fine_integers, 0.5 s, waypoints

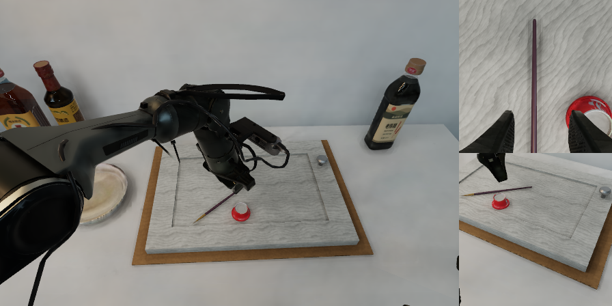R 126 -222 199, 77 45 -45, 51 -86 0, 99. L 385 17 77, 13 -17 -98, -75 -66 1, 33. Camera 17 15 540, 70 1 -72, -1 -100 -2
12615,-22225,19945,-23762,-6477,-14650,9896,38472,1675,7734,27588,-12520,2884,3267

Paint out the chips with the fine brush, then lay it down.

12611,-22206,19928,-23760,-6475,-14637,9980,36752,3244,11773,27675,-12402,3039,3997
